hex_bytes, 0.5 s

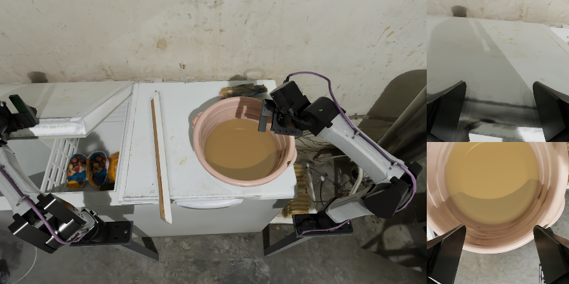R 210 731 456, -11 82 57, 99 16 -4, 87. L -592 651 461, -16 34 93, 99 1 17, 86. Camera 1338, 1 88 48, 100 -1 0

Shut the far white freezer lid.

8008008008008008000005157DA76E801723804002
